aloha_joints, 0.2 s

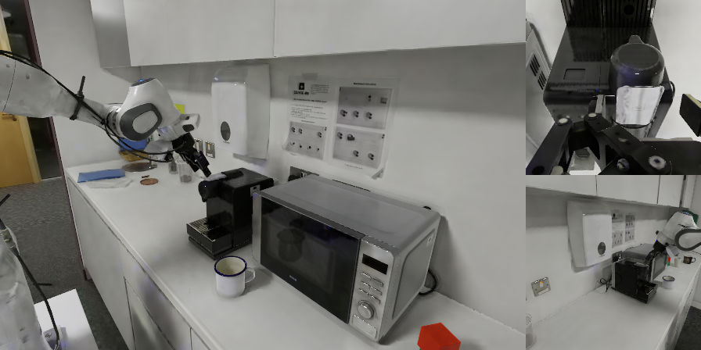R joints 1 -21 4 -133 0 142 4, 558 45 278, 50 2 -86, -3 100 0, 74. Camera 97 -785 576, 63 71 -31, 75 -66 2
[0.019, -0.372, 0.062, -2.316, -0.006, 2.478, 0.074, 0.85]

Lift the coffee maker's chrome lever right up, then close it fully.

[0.016, -0.367, 0.065, -2.313, -0.008, 2.479, 0.076, 0.85]
